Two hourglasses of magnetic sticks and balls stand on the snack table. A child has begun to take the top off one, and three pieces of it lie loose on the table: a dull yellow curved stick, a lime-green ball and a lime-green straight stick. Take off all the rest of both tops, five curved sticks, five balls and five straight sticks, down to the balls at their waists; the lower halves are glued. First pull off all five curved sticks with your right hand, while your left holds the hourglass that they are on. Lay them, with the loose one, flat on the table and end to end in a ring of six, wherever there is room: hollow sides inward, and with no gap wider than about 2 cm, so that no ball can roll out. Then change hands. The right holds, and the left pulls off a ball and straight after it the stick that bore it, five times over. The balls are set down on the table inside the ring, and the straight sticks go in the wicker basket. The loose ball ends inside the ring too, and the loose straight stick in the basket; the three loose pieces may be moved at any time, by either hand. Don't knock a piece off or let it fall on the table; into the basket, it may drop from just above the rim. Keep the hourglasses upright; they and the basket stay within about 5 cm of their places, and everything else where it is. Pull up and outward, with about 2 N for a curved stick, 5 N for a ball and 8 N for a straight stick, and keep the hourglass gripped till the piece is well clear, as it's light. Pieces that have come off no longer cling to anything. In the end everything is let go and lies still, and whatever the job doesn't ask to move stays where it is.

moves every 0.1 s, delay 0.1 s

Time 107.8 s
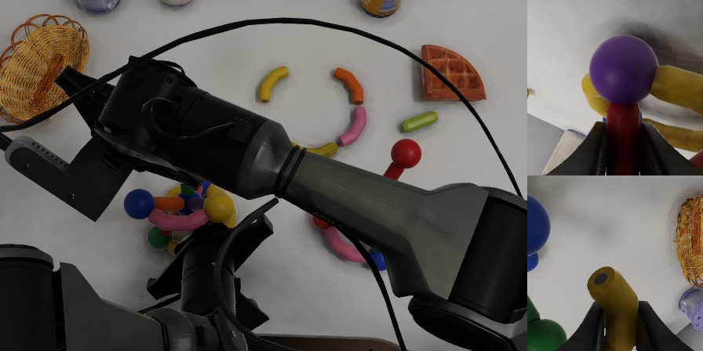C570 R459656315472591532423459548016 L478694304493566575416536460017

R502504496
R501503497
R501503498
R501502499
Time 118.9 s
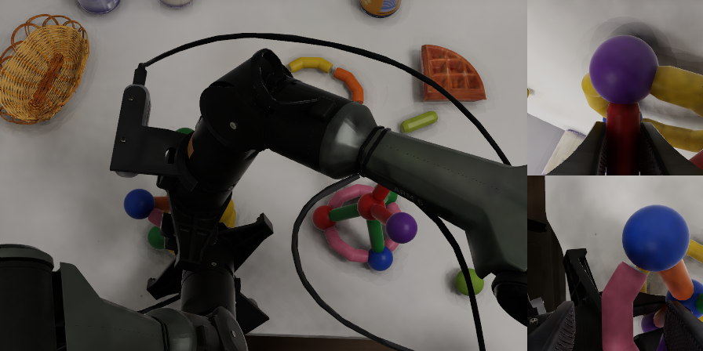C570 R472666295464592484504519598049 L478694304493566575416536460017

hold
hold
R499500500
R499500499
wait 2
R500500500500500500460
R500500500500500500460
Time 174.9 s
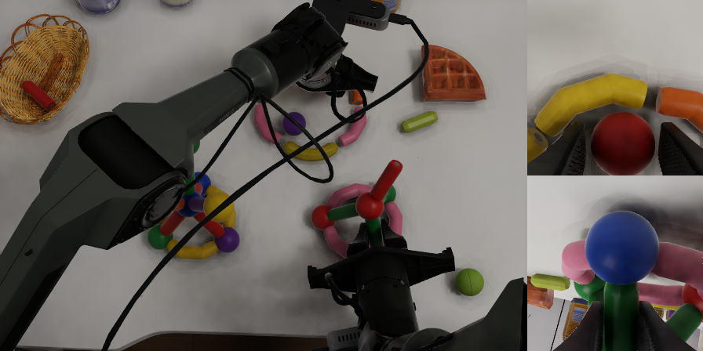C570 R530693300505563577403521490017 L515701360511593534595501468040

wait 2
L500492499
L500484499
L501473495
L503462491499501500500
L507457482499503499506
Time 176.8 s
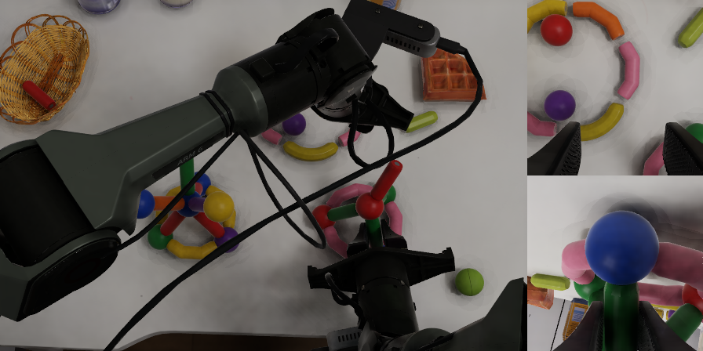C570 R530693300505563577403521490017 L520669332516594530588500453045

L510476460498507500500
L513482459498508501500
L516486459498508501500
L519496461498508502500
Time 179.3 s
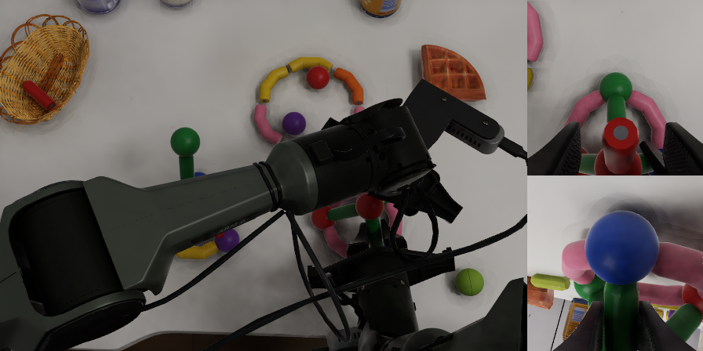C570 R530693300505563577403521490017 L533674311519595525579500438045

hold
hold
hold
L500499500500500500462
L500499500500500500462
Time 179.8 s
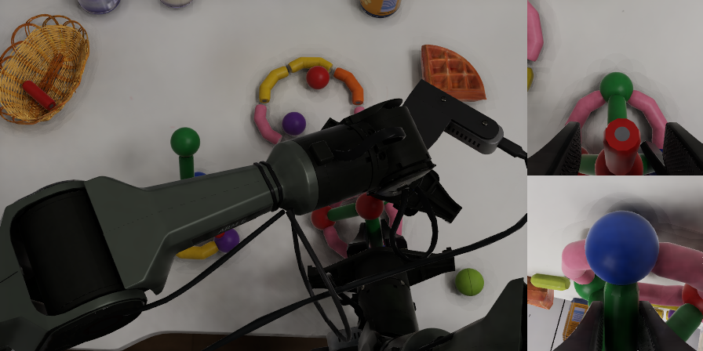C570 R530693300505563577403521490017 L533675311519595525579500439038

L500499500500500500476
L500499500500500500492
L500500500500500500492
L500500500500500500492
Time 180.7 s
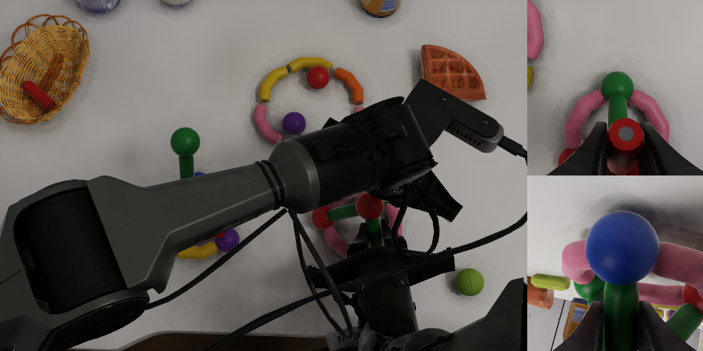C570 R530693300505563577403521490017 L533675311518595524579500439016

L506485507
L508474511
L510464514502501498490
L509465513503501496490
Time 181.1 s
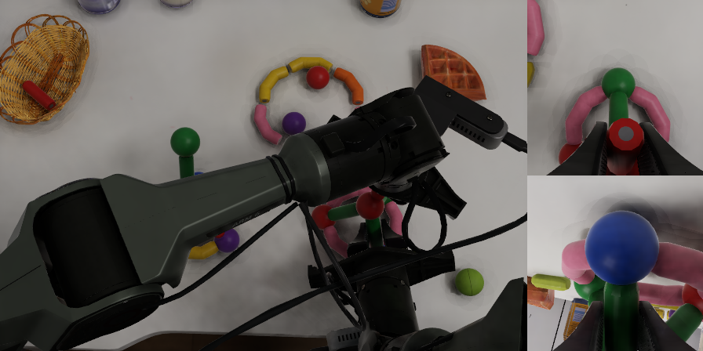C570 R530693300506563577403520490017 L533675312514597521580502440016

L507467511504501495490
L507470509505501494490
R498500499 L503483504503501497490
R498499499 L500492500
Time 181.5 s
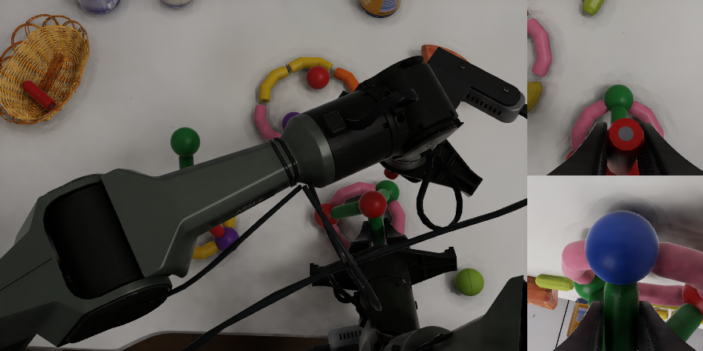C570 R531693301507563577403521491017 L536668315518596523580500440016

R498499499 L499494500
R498499499 L499494500
R498499499 L499495500
R498500499 L499498500
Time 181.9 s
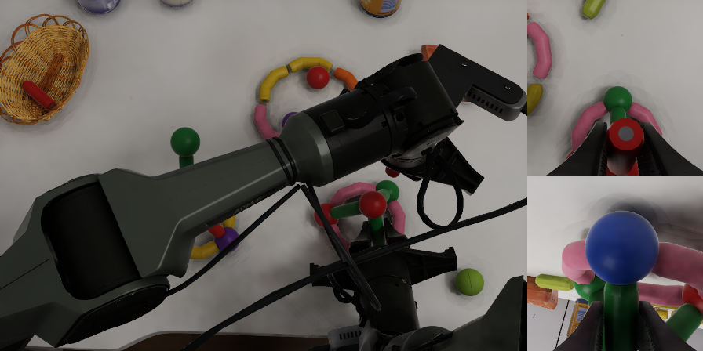C570 R531693301507563577403521491017 L536666316519595524580499440016

R498500499
hold
hold
hold
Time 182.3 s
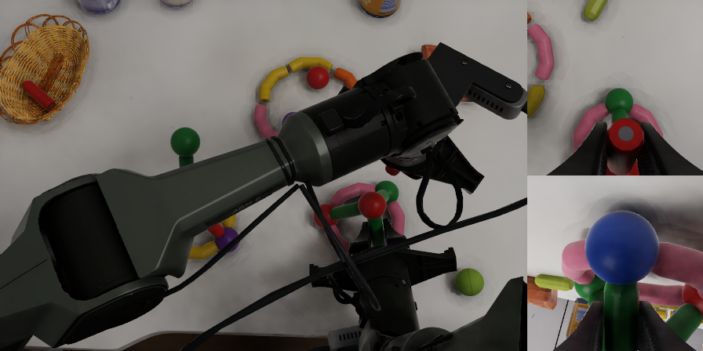C570 R531693300506563577403521491017 L536666316519595524580500440016

L492501503499497500490
L485502508498494500490
L475503515497490499490
L468503520496486498490
L464504523495484497490
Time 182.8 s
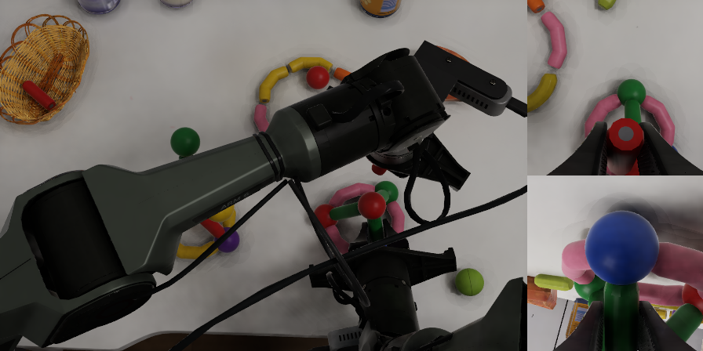C570 R531693300506563577403521491017 L530666317515596523582501443016

L465504523495483497490
L466504521495483497490
L466504519495484497490
L465504518496484497490
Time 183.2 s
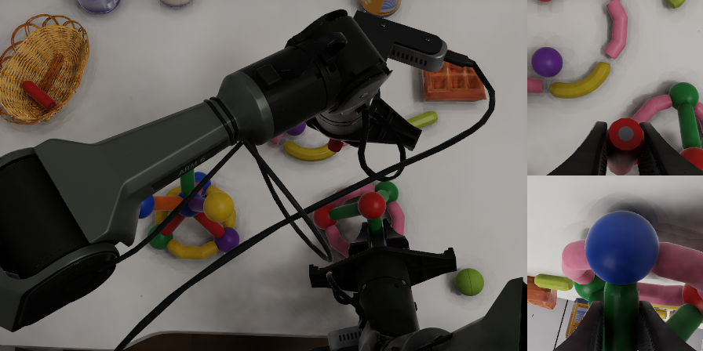C570 R531693300506563577403521491017 L518667325511597521591499458016

L465505518496484496490
R500500500500500500520 L465505518496484496490
R500500500500500500520 L465505518496484496490
R500499501500500500514 L465505518496484496490
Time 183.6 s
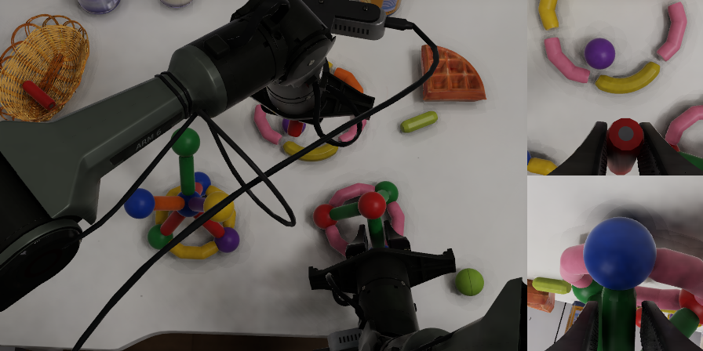C570 R530694299506565576403521489029 L505668330509598519596496473016

R502494505503502500500 L464505518497484497490
R501490501503502501500 L464505517497484497490
R501487497503502501500 L464505517497484497490
R500483490502502501500 L464505517497484496490
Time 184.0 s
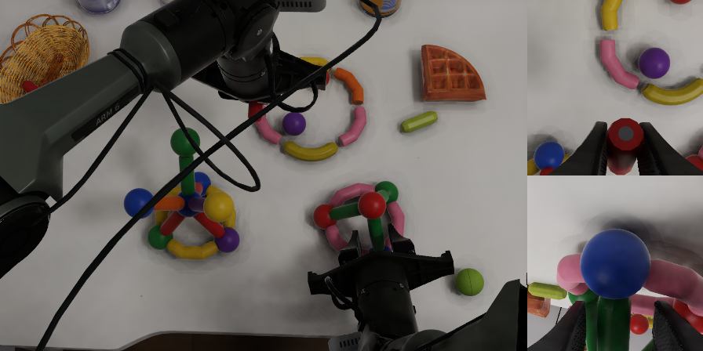C570 R530694298505566575403522488036 L492670336507598517599495489016

R500479485 L464506517497484496490
R500477482 L464506517498484496490
R500475480 L464506517498484496490
R497476480502501501500 L464505517498484496490
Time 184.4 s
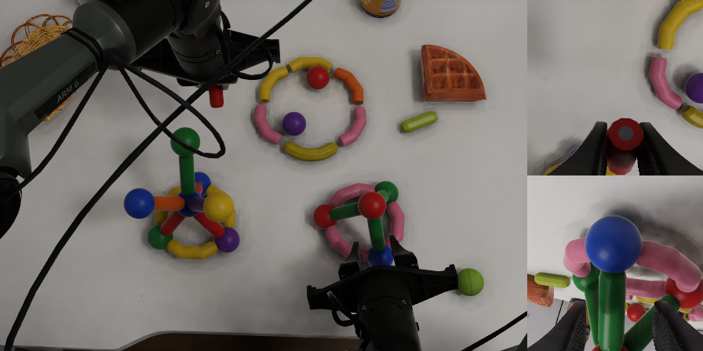C570 R529689293505565576403522488036 L480671341506599514600494506016

R495476480501500500500 L463505518498484496490
R488479485501497500500 L463505518498484496490
R482482488501495499500 L463505518498484496490
R476486494501493499500 L463506517498484496490
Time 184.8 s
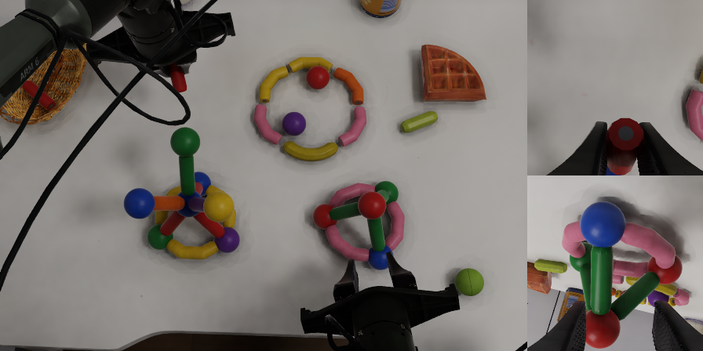C570 R526683286503565576404522485036 L467672347505599513597492522016

R472488499501492499500 L463507517498484496490
R471491503500491500500 L463509517498484497490
R470493506500491500500 L463510518498484497490
R469496508500490500500 L464511518497483496490
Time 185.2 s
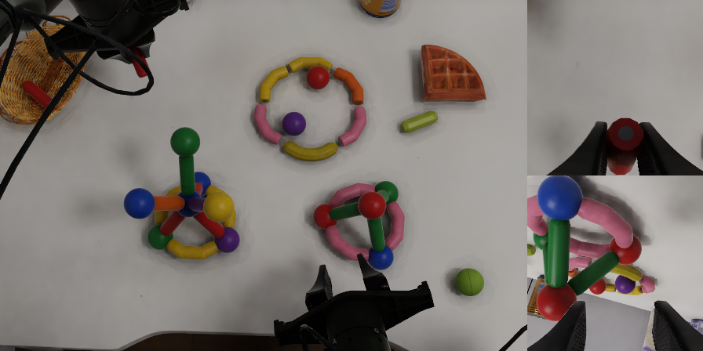C570 R517680285497565576406523476036 L454672353505599513592490537016

R468498509499490500500 L463511517497483496490
R468500510499489500500 L463512516497483496490
R467500510499489499500 L462513515497483496490
R467500509499489499500 L463514514497483496490
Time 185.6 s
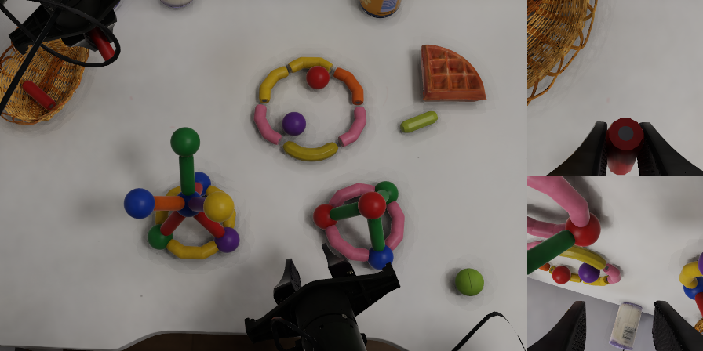C570 R508680288489566574409523465036 L442674359506599513585488552016

R467500509499489500500 L462515514497483496490
R467500507500490500500 L463516513497483495490
R468500507500490500500 L464518513497484495490
R477499505500493500500 L476515509498488496490
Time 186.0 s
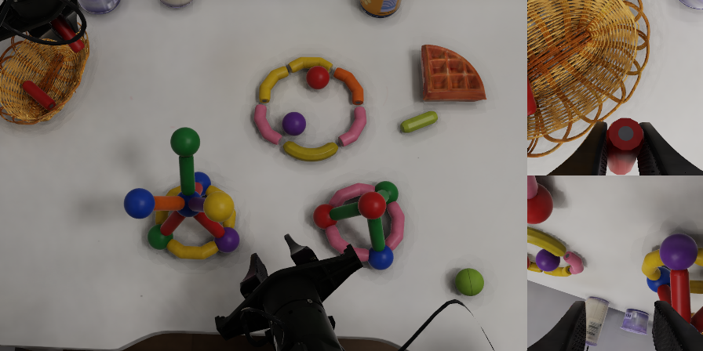C570 R497681290481568571414524454036 L429678363506599512574487566016

R480498504500494500500 L481517507498490497490
R481498503501494500500 L483519506498491497490
R480498502501494500500 L485520507498491497490
R485499502501496500500 L489516506499493497490
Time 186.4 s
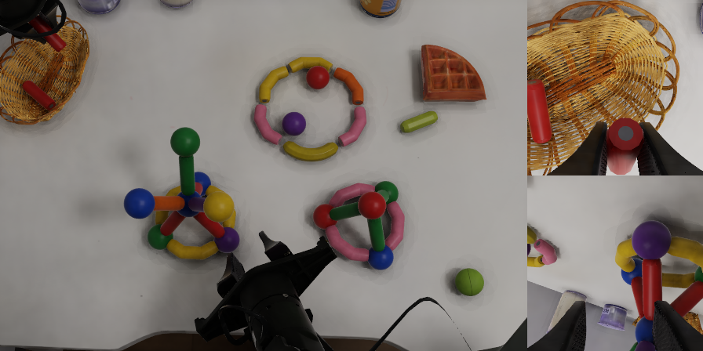C570 R491681290476568569418524448036 L422682365507599511568487573016

R487498502501497501500 L492516505500495498490
R488498502501497501500 L497516505501496498490
R488498501501497501500 L499517505501497498490
R489497501500497500500 L500518503500497498490
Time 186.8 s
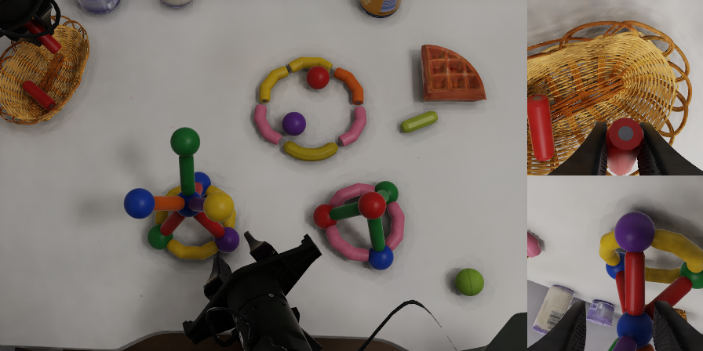C570 R487681290474567569420525445036 L420684366507599511565487575016

R490497501 L499518502499497498490
R490498501500497501500 L499518501499498498490
R491499501 L499518501499498498490
R494499501 L499516501500498498490
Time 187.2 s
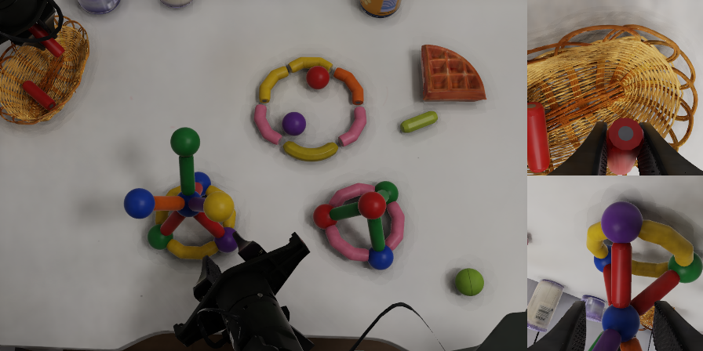C570 R484681290472567568422526442036 L420688367507599511564487575016

R495498502 L499513501
R497498502 L499510501
R497498502 L499508501
R497498502 L500508501
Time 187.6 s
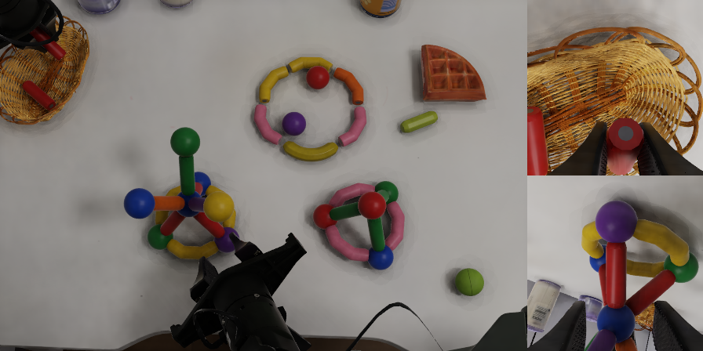C570 R483681290471567568423525442036 L420689367508599511564486576016

R498498502 L500507501
R499498502 L500505500
R499499501 L500502500
hold
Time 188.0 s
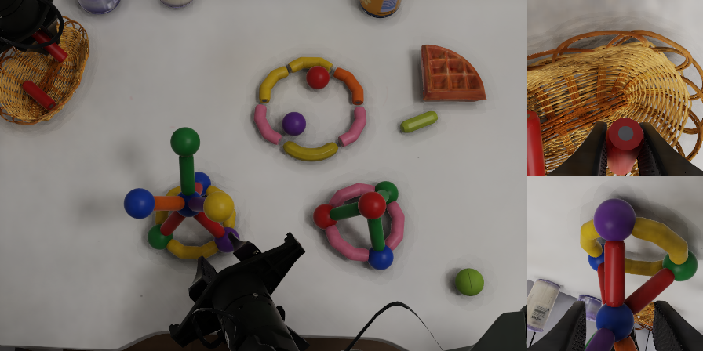C570 R483681290471567568422525442036 L420691367509599511563486577016

hold
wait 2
L500500500500500500517
L500500500500500500517
L500500500500500500512
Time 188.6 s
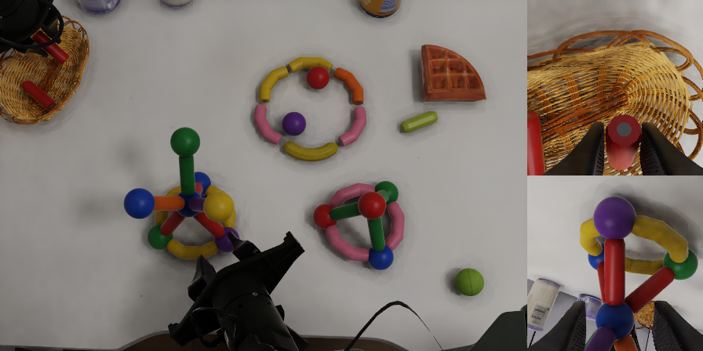C570 R483681290471567568422525442036 L420691367509599511563486577025

hold
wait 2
R499501502 L500492500
R499502503 L500483500
R498504505 L504472497500502501500
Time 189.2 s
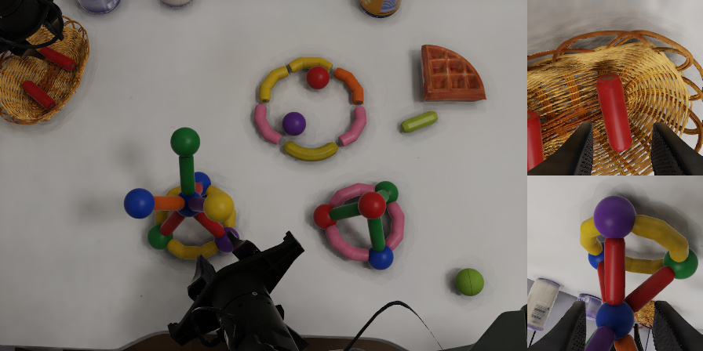C570 R483681290471567568422525442036 L420691367509599511563486577031

R498506505 L508463493499505501500
R498507506 L516460487499511502532
R497508506 L522460483500517503532
R497509508 L528465478500522504519
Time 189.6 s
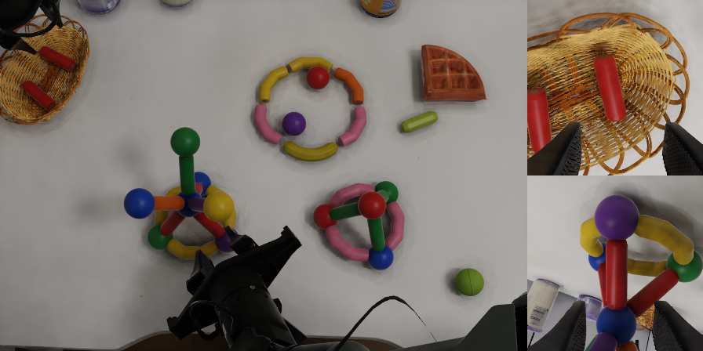C570 R482682292471567568423525442036 L422682365510599510566486574053

R497510509 L530470474499524504500
R496511509 L529475471499524504500
R496511509 L528476470499525504500
R496511509 L528477469500525504500
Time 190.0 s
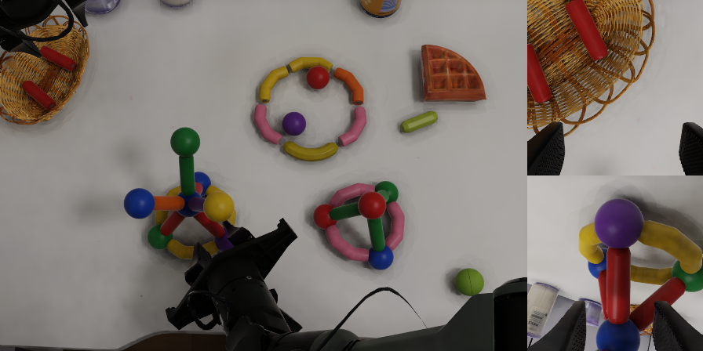C570 R481685295471567568423525442036 L431673358510599508583487555063

R496511509 L528477469500525504500
R496510509 L528478468501525504500
R496510509 L528479468501525504500
R496509508 L527479468502525504500
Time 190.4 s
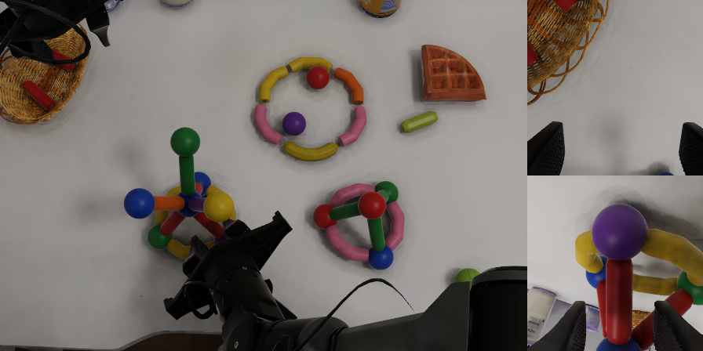C570 R480689298471567568423525442036 L440667349509599507594489531063

R497508507 L527480469502525504500
R497508506 L527480469503525504500
R497507506 L528480469504524504500
R498507505 L528481468504524504500
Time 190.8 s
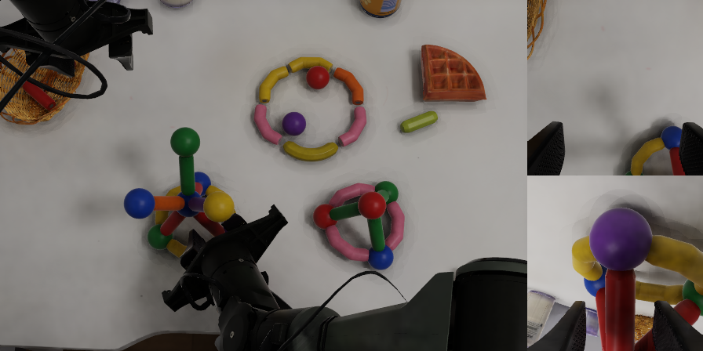C570 R479691301471567568423525442036 L450661340509599508599491504063

R498506505 L528482468505524504500
R498505504 L527483468505524503500
R498505504 L527484469505524503500
R499504503 L527486470506524503500
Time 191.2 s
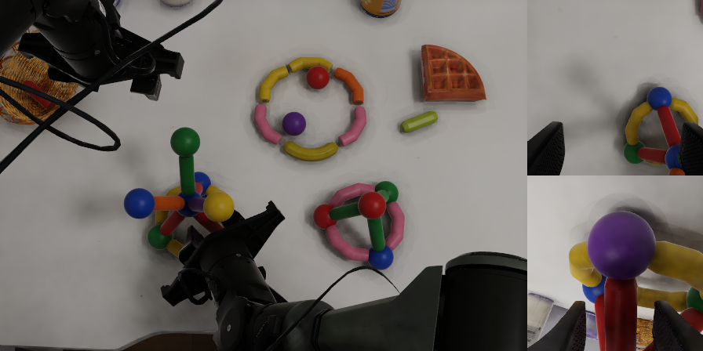C570 R478693302471567568423525442036 L459656330509599510597493478063

R499504502 L526488472506523503500
R500503501 L518491480505517502500
R500502501 L515495485506514502500
L514498487506513501500
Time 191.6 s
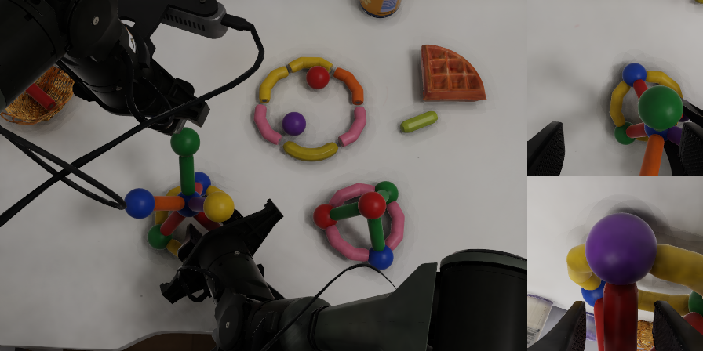C570 R478693303471567568423525442036 L467653321510599512590496456063

L514499487506513501500
L511498490505510501500
R500501499500500499471 L508500495504507500500
R500501500500500499471 L505503498503504500500
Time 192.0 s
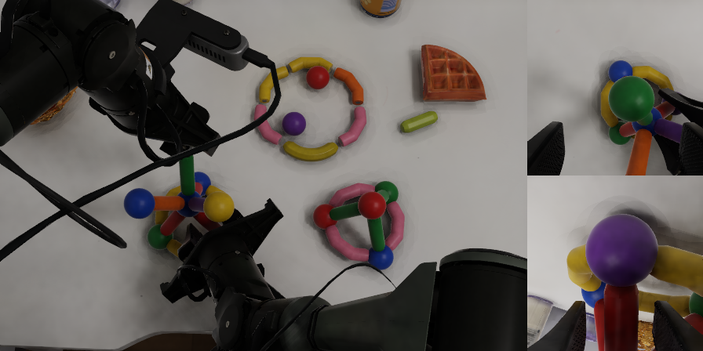C570 R478694303471567568423525442030 L471654317511598515584499446063

R500500500500500500483 L503504500503503500500
R501501499500500500491 L503505500502503501500
R501501499500500500491 L503506500502503501500
R501500499500500500491 L504507500502503501500
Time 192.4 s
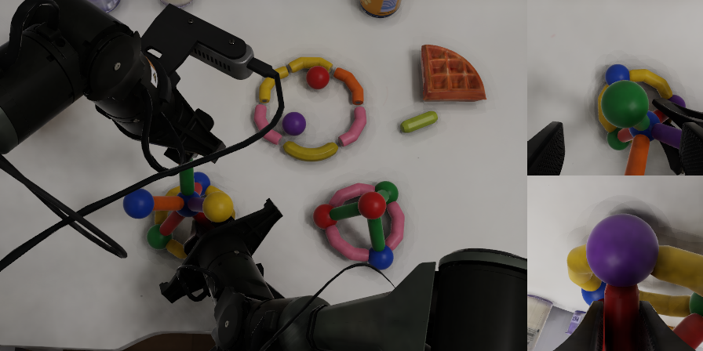C570 R478694303471567568423525442017 L472656317512598516583499444063

L503506499501503501500
L502504500
L501502500
hold
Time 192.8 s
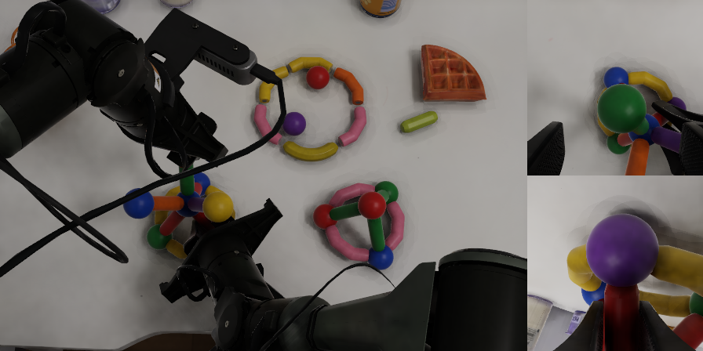C570 R478694303471567568423525442017 L472657317512598516582499443063

hold
hold
hold
hold
hold
